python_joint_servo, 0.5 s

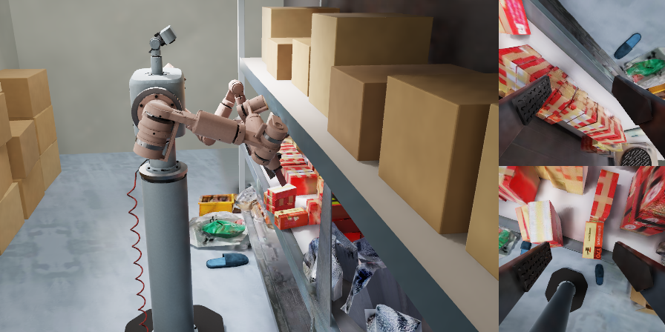R joints -20 93 20 -94 43 100 64, 440 -37 196, 45 15 -88, 32 -95 0, 82. L joints 47 72 82 106 -19 -134 -40, 429 406 161, 29 -3 -96, -64 74 -21, 82. Camera 85 -1768 893, 13 93 -34, 99 -14 0
right.servo_j([-0.353, 1.625, 0.340, -1.632, 0.746, 1.739, 1.109])
right.gripper.move(0.082)
left.servo_j([0.812, 1.257, 1.425, 1.844, -0.335, -2.345, -0.697])
left.gripper.move(0.082)

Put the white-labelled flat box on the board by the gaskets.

right.servo_j([-0.472, 1.838, 0.161, -1.345, 0.362, 1.365, 1.114])
right.gripper.move(0.081)
